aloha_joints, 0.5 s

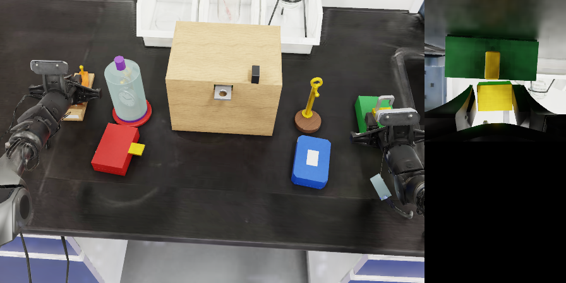R joints -9 140 -85 -22 -33 13, 629 -362 59, 96 5 -27, -7 100 -5, 39. L joints 7 154 -122 63 -7 -61, 705 373 49, 92 0 -40, 0 100 0, 0. Camera 17 -17 816, 56 4 -82, 7 -100 0
[0.127, 2.692, -2.134, 1.098, -0.127, -1.056, 0.00, -0.158, 2.437, -1.481, -0.391, -0.581, 0.229, 0.44]

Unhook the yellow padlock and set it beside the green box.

[0.127, 2.692, -2.134, 1.098, -0.127, -1.056, 0.00, -0.161, 2.461, -1.487, -0.316, -0.657, 0.228, 0.00]
